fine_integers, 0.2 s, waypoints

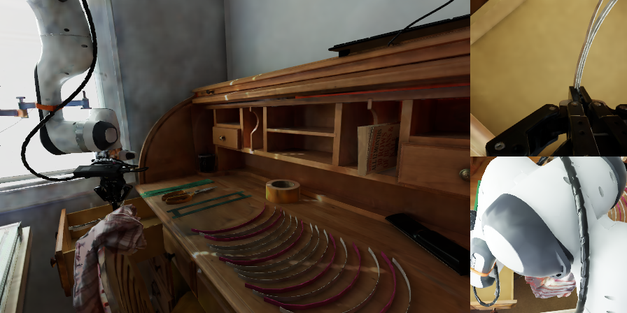R 326 307 -13, -1 1 -100, -77 64 1, 6. Camera 195 -562 316, 60 77 -20, 79 -62 -4
32581,30736,-1284,13276,-28453,-173,557

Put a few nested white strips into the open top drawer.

33053,30879,-9563,12293,-28931,-49,0
